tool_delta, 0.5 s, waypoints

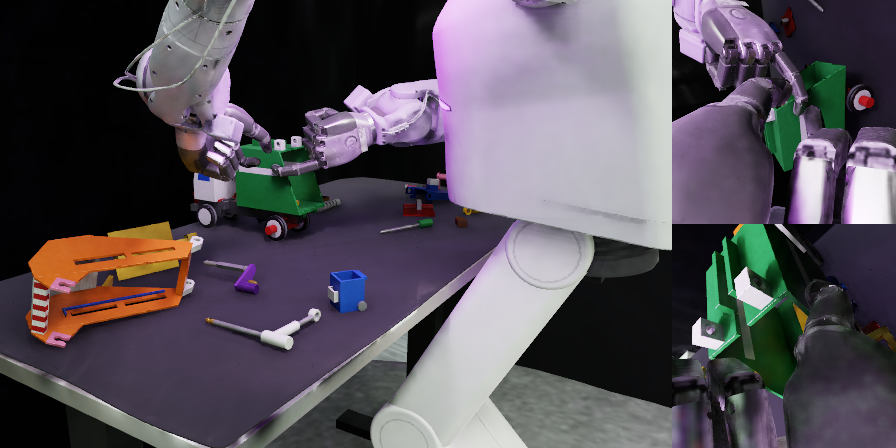R -83 180 1161, -84 20 50, 51 1 86, 82, tips -50 -49 203, -52 -147 200, -18 -75 99, 1 -78 91, 19 -87 80. L -121 155 1002, 77 44 45, -62 67 41, 21, tips -42 81 195, -40 109 195, -17 75 101, 3 76 93, 21 82 84. Camera 338, 0 26 97, 100 0 0

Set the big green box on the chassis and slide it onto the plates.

R496500501501500500458t500500500i500500500 L500500500500500500501t500501500i500499499
